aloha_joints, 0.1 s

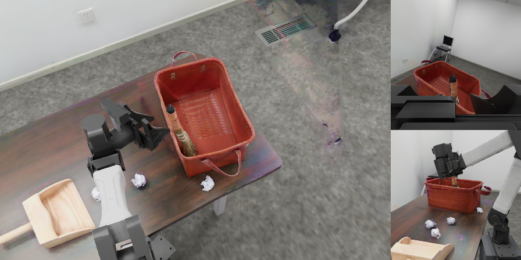R joints -28 72 46 11 67 -2, 201 -281 240, -10 -99 -10, -96 7 28, 73. Camera -246 45 1149, 34 -37 -86, -73 -68 0
[-0.480, 1.263, 0.801, 0.195, 1.175, -0.031, 0.98]

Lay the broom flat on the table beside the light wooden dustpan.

[-0.537, 1.376, 0.831, 0.280, 1.179, -0.028, 0.98]
